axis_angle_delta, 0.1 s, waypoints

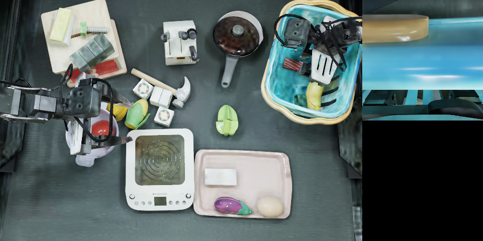R 180 -293 27, 9 27 -96, -96 27 -1, 35. L 2 105 144, 0 -84 -55, 100 1 -2, 61. Camera -157 -12 851, 23 1 -97, 2 -100 -1

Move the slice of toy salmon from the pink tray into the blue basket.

right position: -0.6 -0.6 -0.6; rotation: -0.60 0.65 -0.47 2.1; gripper: 3.4
left position: 0.0 0.0 0.1; rotation: -1.00 0.08 0.05 0.1
